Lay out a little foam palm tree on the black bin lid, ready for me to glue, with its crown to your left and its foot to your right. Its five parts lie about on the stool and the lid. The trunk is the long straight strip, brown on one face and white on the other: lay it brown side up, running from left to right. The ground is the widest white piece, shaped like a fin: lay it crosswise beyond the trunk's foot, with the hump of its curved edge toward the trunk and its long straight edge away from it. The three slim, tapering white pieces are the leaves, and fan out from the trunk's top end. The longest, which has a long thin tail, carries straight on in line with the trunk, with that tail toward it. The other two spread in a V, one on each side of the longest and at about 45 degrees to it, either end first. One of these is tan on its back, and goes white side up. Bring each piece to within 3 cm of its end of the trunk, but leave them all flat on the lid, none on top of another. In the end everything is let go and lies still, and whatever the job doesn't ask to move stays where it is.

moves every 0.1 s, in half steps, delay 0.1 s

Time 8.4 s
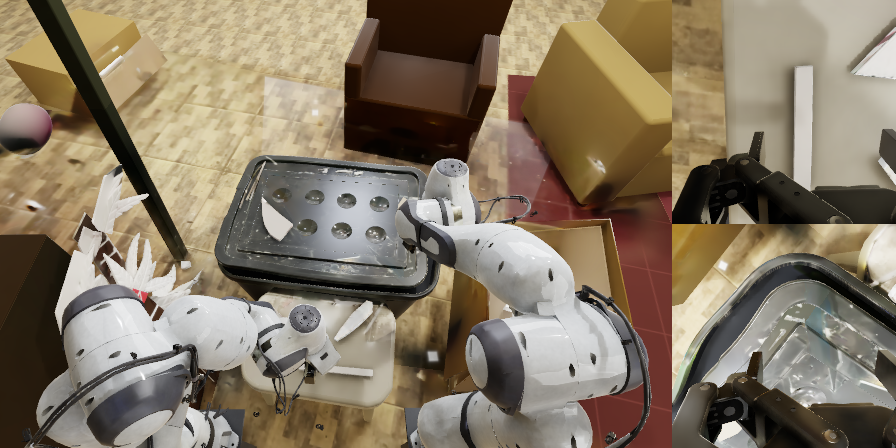C555 R558745398500600501413501451088e567630288 L477789326499600500507500600088e422632287

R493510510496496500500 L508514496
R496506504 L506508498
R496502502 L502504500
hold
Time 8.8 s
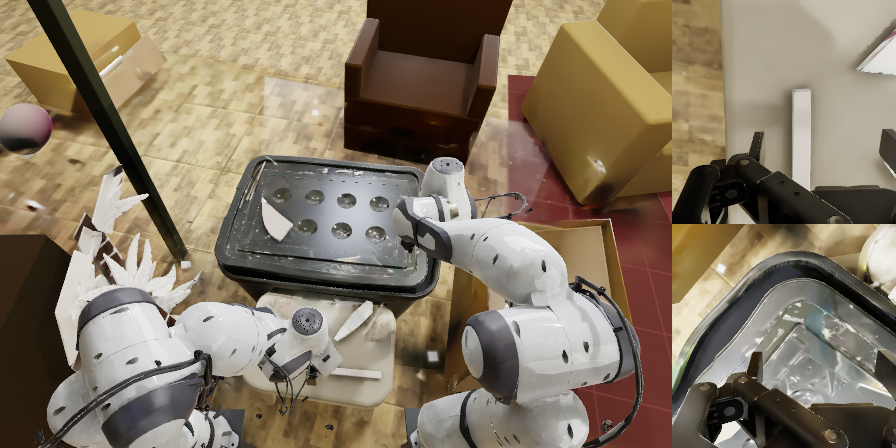C555 R557747399500600500414500449088e566630291 L478791325499600501507499600088e427633286

hold
hold
L514500497498502498460
L530502496498502498460
L549506491500500500460
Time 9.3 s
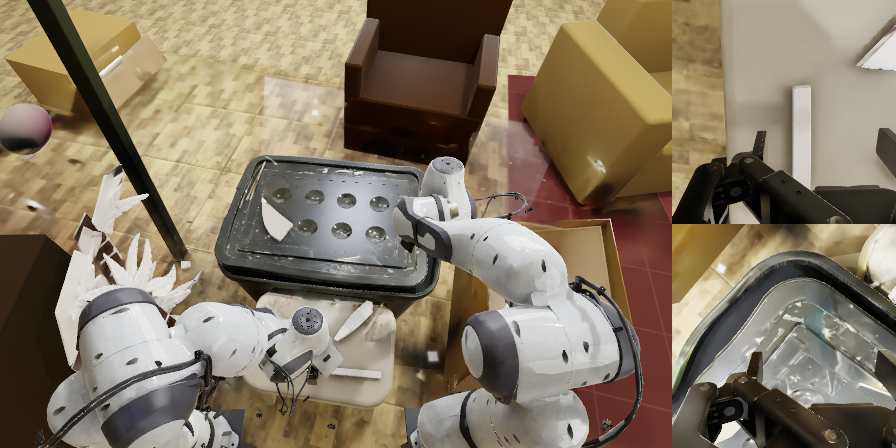C555 R557747399500600499414500449088e566630291 L481791325501600500508500600074e429634285

L555510491500500502466
L557508487500500502476
L555508489498500500485
L555510491500498500495
